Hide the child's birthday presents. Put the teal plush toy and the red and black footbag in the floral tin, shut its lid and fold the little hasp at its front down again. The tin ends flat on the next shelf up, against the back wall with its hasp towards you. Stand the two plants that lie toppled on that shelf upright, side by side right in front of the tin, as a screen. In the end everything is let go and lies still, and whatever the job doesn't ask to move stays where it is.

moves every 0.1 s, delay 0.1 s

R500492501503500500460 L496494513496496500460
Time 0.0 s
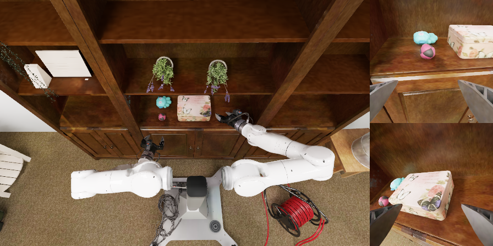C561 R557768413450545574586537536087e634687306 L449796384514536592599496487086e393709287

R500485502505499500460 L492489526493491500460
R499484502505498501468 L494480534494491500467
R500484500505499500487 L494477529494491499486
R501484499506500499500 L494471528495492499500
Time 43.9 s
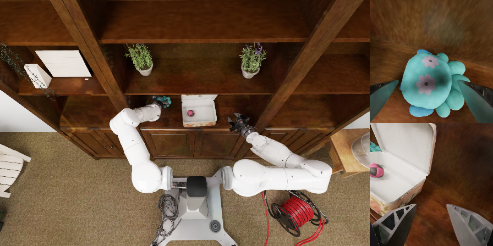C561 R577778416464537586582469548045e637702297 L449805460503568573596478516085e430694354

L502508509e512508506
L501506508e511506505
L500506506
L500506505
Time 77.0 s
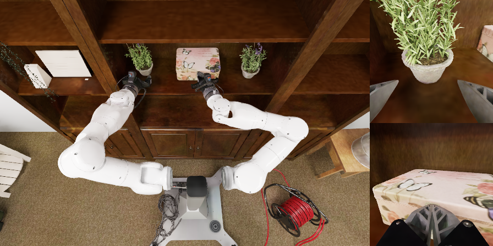C561 R517696436469516594595500532000e616687342 L438701434510537592599501489085e422642292

R502509504
R502509504
R502508505
R502508505
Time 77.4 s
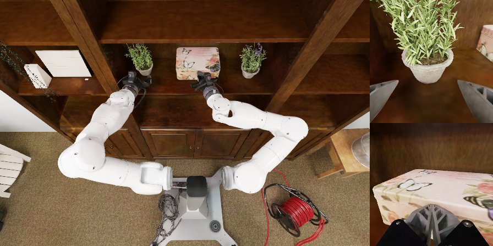C561 R517696437468516594595501532000e616687343 L438701434510537592599501489085e422642292

R502509505
R500500500500500500500
hold
hold
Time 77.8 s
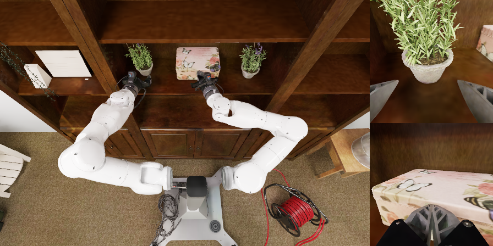C561 R517697437468516594595501532000e616687342 L438701434510537592599501489085e422642292

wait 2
R509498489499500500540
R518495477499500500540
R513495483500500500540
R518497493500500500540
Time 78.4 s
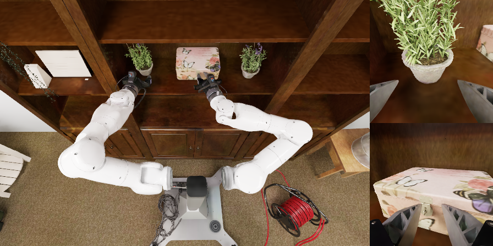C561 R521696433469517593595501532038e620688338 L438701434510537592599501489085e422642292

R529501497499501499540
R535501498499502499527
R532502496498501500510
R534502496498502500500
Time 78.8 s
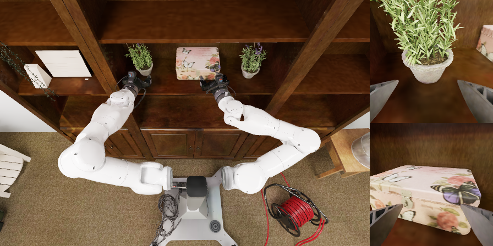C561 R533697432470519594595501530085e627690329 L438701434510537592599501489085e422642292

R533501496498502499500
R532501495498502499500
R535501496498502500500
R533501496498502500500
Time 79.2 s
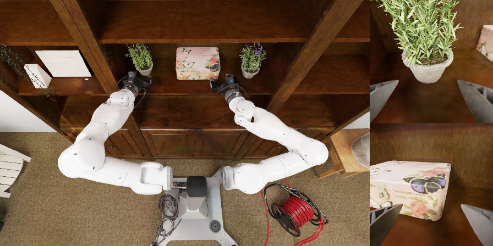C561 R547699430473523594596501527086e632693318 L438701434510537592599501489085e422642292

R534501496498502499500
R535501496498502499500
R535501497498503499500
R535500498498503499500
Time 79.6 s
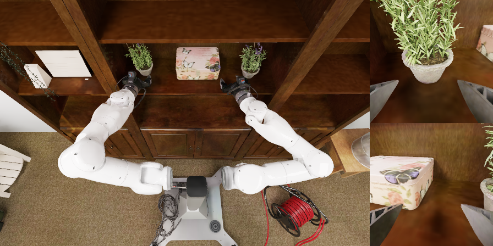C561 R561700429476527593597501524086e635697307 L438701434510537592599501489085e422642292

R536500498498503499500
R536500498498503499500
R535501499497502499500
R536500500497502499500
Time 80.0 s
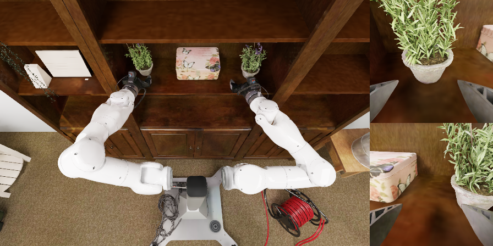C561 R575702428480531593598501521086e637699299 L438701434510537592599501489085e422642292

R534500500498502500500
R521499500
R517499502499501499500
R516499504
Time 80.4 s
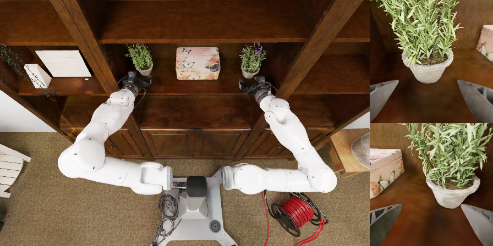C561 R586703429482534592598501519086e637701295 L438701434510537592599501489085e422642292

R517498505499501499500
R514499503
R511498503499501500500
R508498502
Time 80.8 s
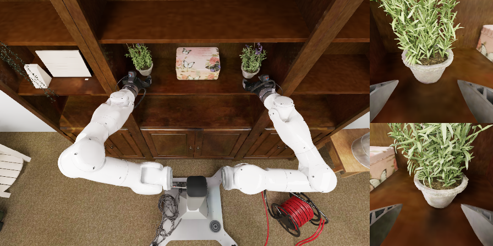C561 R591703430483536592598500518086e637701295 L438701434510537592599501489085e422642292

R507498502
R507498502
R509499502499500499500
R507500502
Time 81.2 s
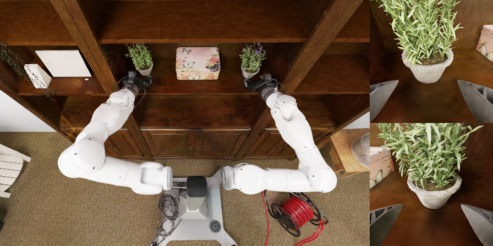C561 R594703431483537591598501518086e637701295 L438701434510537592599501489085e422642292

R504498501
R501498500
hold
R500498500
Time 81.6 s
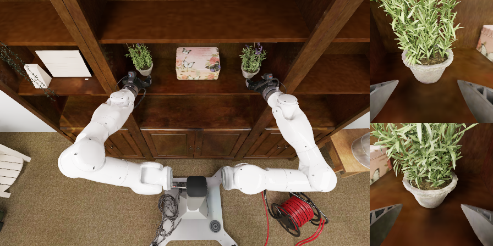C561 R595703432483538591598500518086e637700296 L438701434510537592599501489085e422642293

R500498500
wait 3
R497505513 L501505514499500499500
R494510525500498500500 L502511528
R493513524 L503511527
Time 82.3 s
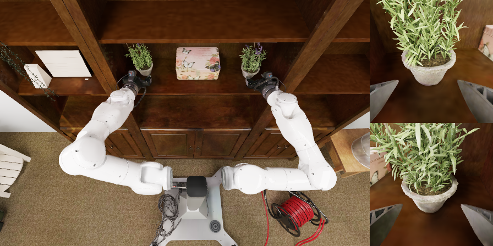C561 R594703435483537591598500519086e637700298 L438703438510538592599500489085e422643296

R497511520 L503508523
R497509518 L503506522
R497509516 L503507519
R498506511 L503503512
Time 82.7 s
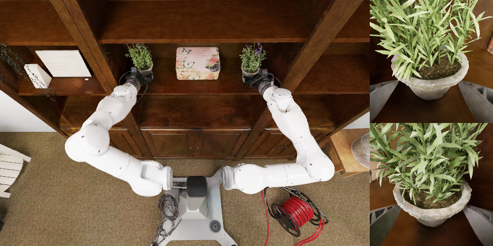C561 R592706443482537591598500520086e636698305 L438707448510538592599499489085e422645307

R499506509 L503503510
R499506509 L503502510
R498506508 L503503509
R498505507 L503502508
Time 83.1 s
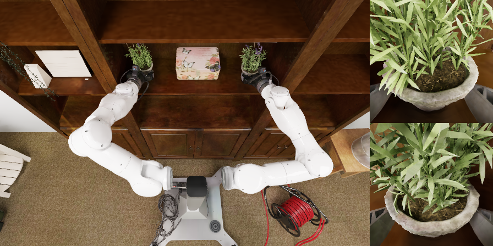C561 R592708447482537591598500520086e635697308 L438708452510538592599500489085e422646311

R499505506 L503502507
R499505506 L503502506
R499504506 L503502506
R499504505 L503502506
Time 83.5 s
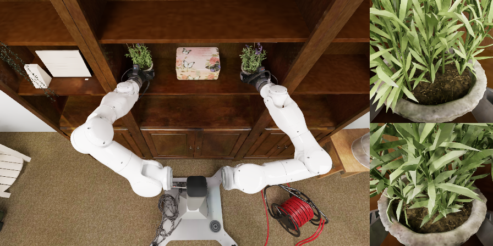C561 R591709450482537591598500520086e635696310 L439709454510538592599500489085e423646314

R500503503 L502500503
R500503501 L502499501
R500502500 L502499500
R499502500 L502499500
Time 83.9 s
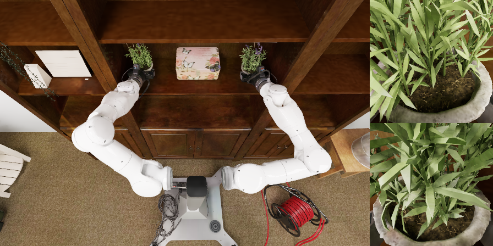C561 R591709451482537591598500520086e635696311 L439710456510538592599500489085e423647316

R499502500 L502500500
R500502500 L502500500
R500502500 L502499500
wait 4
R500500500500499500460 L500500500500499500460
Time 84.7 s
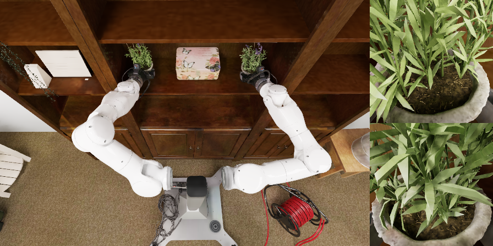C561 R591710451482538591598500520086e635696311 L439710456510538592599500489085e423647316

R500500500500499500460 L500500500500499500460
R501500500500500500460 L500500500500500500460
R501500500500501500460 L500500500500500500460
R501500500500500500460 L500500500500500500460
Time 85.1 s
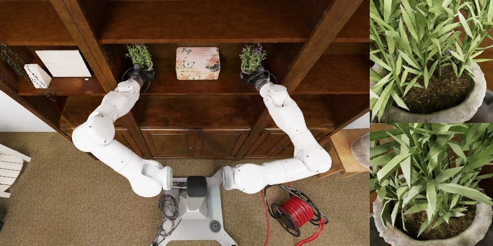C561 R591710451481537591598500520073e635696311 L439710456510538592599500489077e424646316

hold
hold
hold
hold
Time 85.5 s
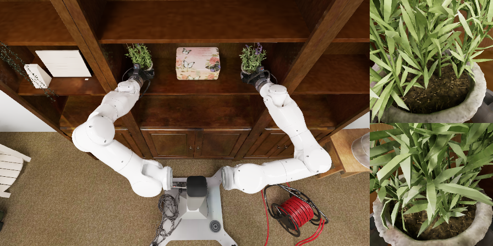C561 R590710451481537591598500521074e635696311 L439710456510538592599500489077e424646315

R492492493 L509492491
R483485486500499500490 L519485481500502500490
R474486482501495500490 L526487476501506500490
R473490482502492500490 L526495475500508500490
R475496481501492500490 L525500474499509499490
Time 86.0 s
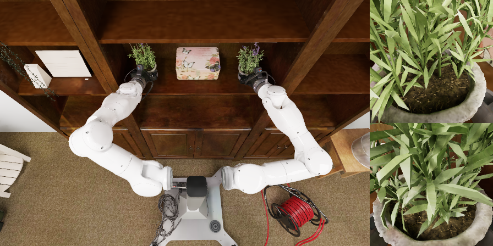C561 R584707445477538590597500524074e635696309 L447706448515538591599500484077e424644309

R484495488501495500490 L515499484500505499490
R483494488501495500490 L516499483501505500490
R479495484501493500490 L521499478501508500490
R473495481501492500490 L527498474500509500490
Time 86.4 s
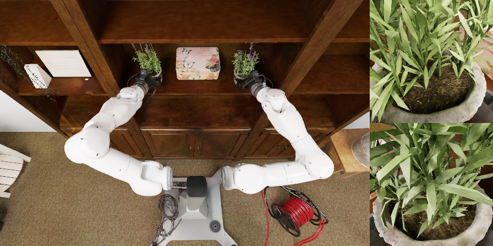C561 R577707439470538587595500532074e636697306 L456706440524538589597499474077e422643303

R484495488501495500490 L515499484500505500490
R482495489501494500490 L517499485500506500490e493504491
R478496486501493500490 L523499481500508500490e491505490
R472495483501492500490 L530498477501509499490
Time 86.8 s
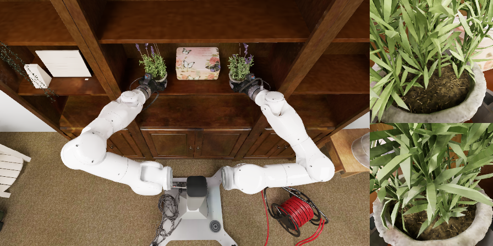C561 R569707433462539584591500541074e636698304 L464706433533538586594499465077e421644299

R482495490501495500490 L519498485501506500490
R479496493501496500490 L521499490500505500490
R470497493501495500490 L529499490500506500490
R461496491502493500490 L537499488500507500490
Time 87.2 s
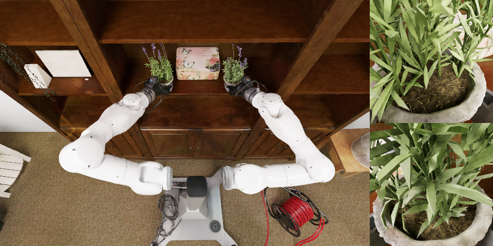C561 R561707428457539581588500547074e636698304 L474706427541538583590499456076e420644296

R477496495501496500490 L522499493500504500490
R477497498501496500490 L523499498501504500490
R469497501501496500490 L531500500501505499490
R462498501501495501490 L536500499500506499490
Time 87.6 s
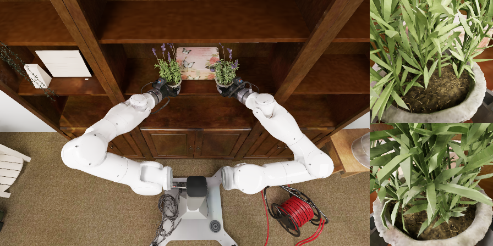C561 R550707426451538579585499553073e635696308 L486706424547538580586499450076e422643299

R475499500501497501490 L523498500500503500490
R480500500500498500490 L519498501501502500490
R479500501500497500490 L520499501501503500490e502502511
R478500500501497500490 L520501500500503500490e501502511
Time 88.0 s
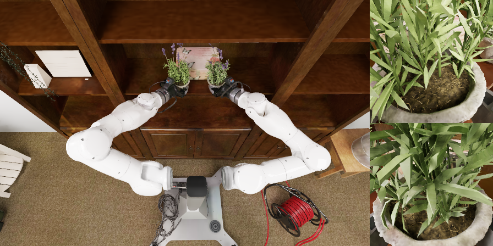C561 R539708426448538576582500557073e633694314 L496707424551538577584499445076e424642304

R485500501501498501490e497492508 L516499501
R486499501e497492506 L513499501501502500490
R488500500 L510499501
R494498501 L505499502
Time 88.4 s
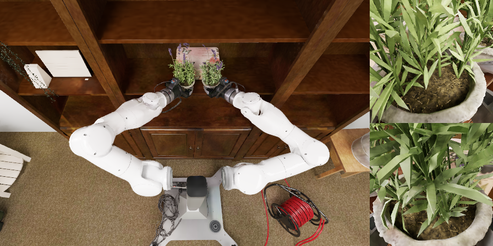C561 R533709426446538575581500559073e632692318 L502708424553538576582499443076e425642308

R496499501 L504500501
R495502500 L503502502
R495504500 L504504501
R495504500 L504505501
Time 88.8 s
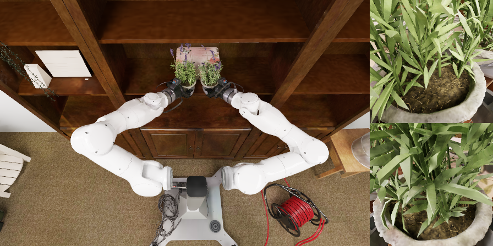C561 R531709426446538575581500559073e632691319 L504709425553538576582500442076e426642309

R495504500 L504504501
R496504499 L502502500
R497504499
R497503499
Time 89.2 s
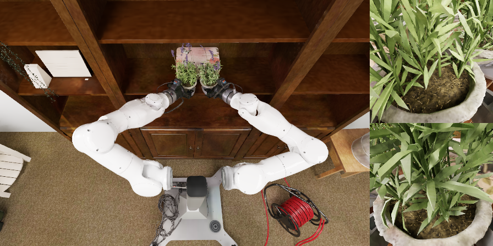C561 R530710426446536576581500558073e631692320 L505710425553537576582500442076e427642310

R498503498
R498503498
R498503499
R498503499
R499503499
R499503499
R499503499
R499503499499499499515 L500500500499500500514
R499503499499499499515 L500500500499500500511
R499502499500499500512 L500500500500500500509
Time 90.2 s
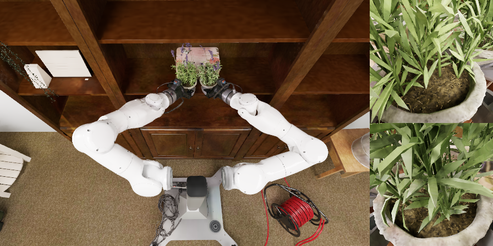C561 R530711426445537575581500559080e631691320 L505710425553538576582500443081e427642310

R501496501
R501497501
R500498501
R500498500
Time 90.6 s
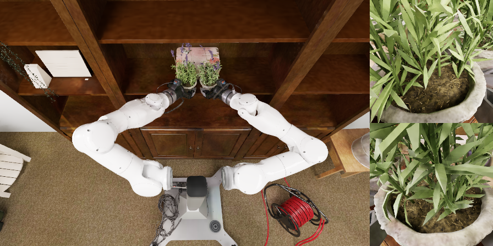C561 R530711426445537575580500559086e632692319 L505710425553538576582500442086e426642309

R508493490 L492494490
R515488479 L484489480
R516486476 L483488477
R512489479 L485492480
R510492483 L488493484
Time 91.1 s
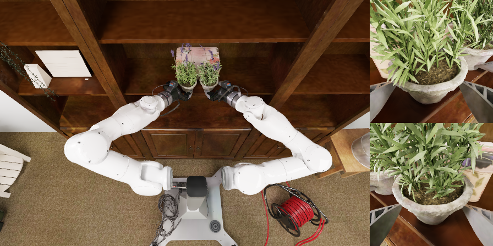C561 R536707419445537575581500559086e634694312 L500706418553537576582500442086e422643301

R505496490 L493497491
R504496492 L495497492
R504496490 L494497491
R505495491 L494496492
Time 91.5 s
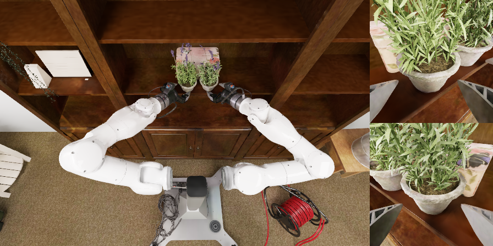C561 R538705415445537575581500559086e635696307 L497704413553537576582500443086e420644294

R504497492 L495498493
R503497494 L496498494
R503497494 L496498495
R503497494 L496498495
